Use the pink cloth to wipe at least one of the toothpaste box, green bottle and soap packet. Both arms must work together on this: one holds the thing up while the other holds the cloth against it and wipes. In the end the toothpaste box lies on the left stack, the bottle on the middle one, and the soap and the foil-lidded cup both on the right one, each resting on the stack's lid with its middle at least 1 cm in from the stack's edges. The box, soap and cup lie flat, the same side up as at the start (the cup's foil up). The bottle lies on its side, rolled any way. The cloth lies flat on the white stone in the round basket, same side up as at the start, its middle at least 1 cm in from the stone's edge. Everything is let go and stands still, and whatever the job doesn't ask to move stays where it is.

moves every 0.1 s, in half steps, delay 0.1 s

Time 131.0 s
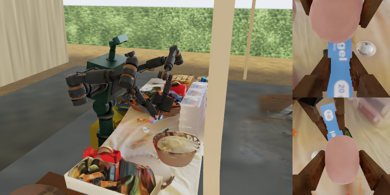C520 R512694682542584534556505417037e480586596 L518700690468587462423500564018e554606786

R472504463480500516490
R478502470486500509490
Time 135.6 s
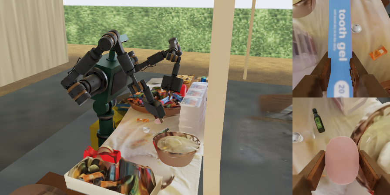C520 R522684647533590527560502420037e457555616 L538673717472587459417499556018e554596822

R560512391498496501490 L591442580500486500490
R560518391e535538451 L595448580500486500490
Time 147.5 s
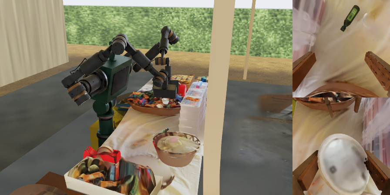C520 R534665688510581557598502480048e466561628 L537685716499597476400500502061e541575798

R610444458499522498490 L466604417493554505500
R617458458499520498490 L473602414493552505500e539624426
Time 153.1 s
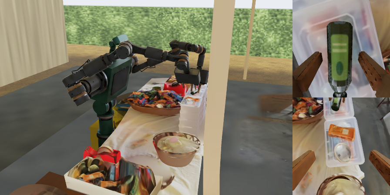C520 R567639672523582553592500460067e473570628 L584663721482595475418500558044e555599804

hold
L500488500
L500472500
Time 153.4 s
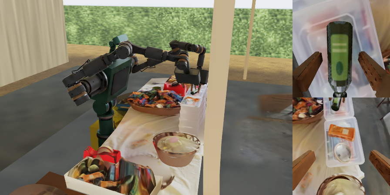C520 R567639672523582553592500460067e473570628 L584663721482595475418500557044e555599803

L501446502
L503422501
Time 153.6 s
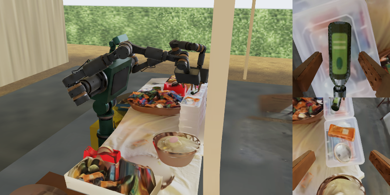C520 R567639672523582553592500460067e473570628 L584658722482595475418499557044e554596802

L506414504
L506416506
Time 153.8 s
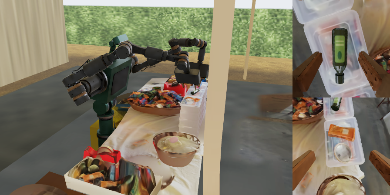C520 R567639672523582553592500460067e473570628 L584651722482595475418499557044e553594801

L506436504
L503458503
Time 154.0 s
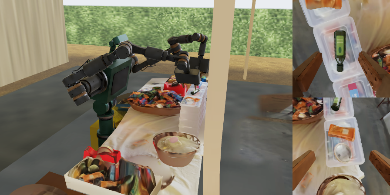C520 R567639672523582553592500460067e473570628 L585643723482595475418500557044e551591799

L503482501
L502496499
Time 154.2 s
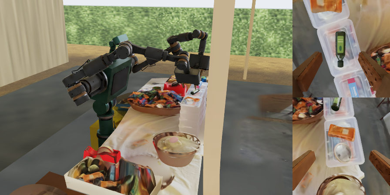C520 R567639672523582553592500460067e473570628 L585639723483595475418500557044e550589798

hold
hold
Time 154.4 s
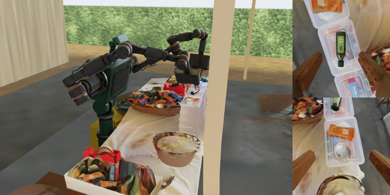C520 R567639672523582553592500460067e473570628 L586639723483595475418500557044e550589798

hold
hold
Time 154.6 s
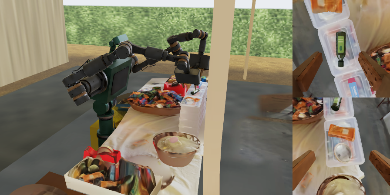C520 R567639672523582553592500460067e473570628 L586639723483595475418500557044e550589798

hold
hold
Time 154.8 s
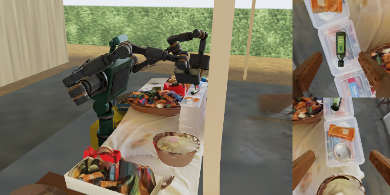C520 R567639672523582553592500460067e473570628 L586639723483595475418500557044e550589798

hold
hold
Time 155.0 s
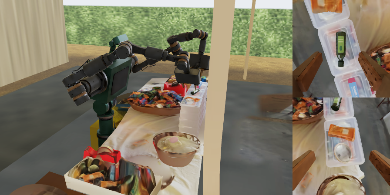C520 R567639672523582553592500460067e473570628 L586639723483595475418500557044e550589798

hold
hold
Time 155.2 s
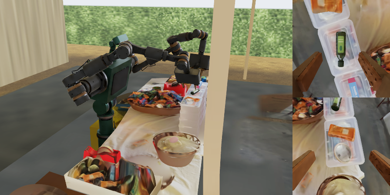C520 R567639672523582553592500460067e473570628 L586639723483595475418500557044e550589798

hold
hold
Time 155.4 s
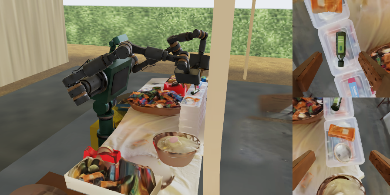C520 R567639672523582553592500460067e473570628 L586639723483595475418500557044e550589798

done
